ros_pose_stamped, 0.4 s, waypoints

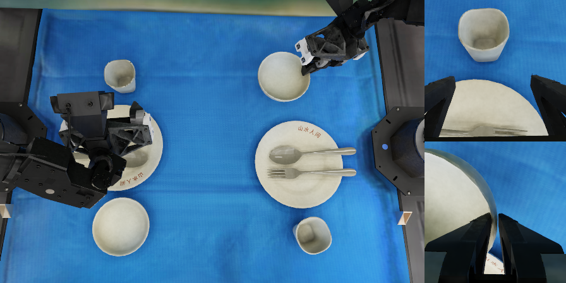R 178 -219 87, -5 30 -95, 27 -91 -31, 5. L 61 187 135, 83 7 -56, 9 -100 0, 66. Camera -137 6 678, 24 -2 -97, 1 -100 2
right_pose: {position: {x: 0.1784, y: -0.2193, z: 0.0868}, orientation: {x: -0.978, y: -0.140, z: 0.005, w: 0.157}}
right_gripper: {position: 0.0046}
left_pose: {position: {x: 0.0609, y: 0.1866, z: 0.1350}, orientation: {x: -0.882, y: -0.041, z: -0.469, w: 0.019}}
left_gripper: {position: 0.0657}

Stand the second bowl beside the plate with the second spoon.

right_pose: {position: {x: 0.1699, y: -0.2537, z: 0.0605}, orientation: {x: -0.977, y: -0.154, z: 0.021, w: 0.147}}
right_gripper: {position: 0.0000}
left_pose: {position: {x: 0.0608, y: 0.1866, z: 0.1352}, orientation: {x: -0.882, y: -0.040, z: -0.469, w: 0.019}}
left_gripper: {position: 0.0668}
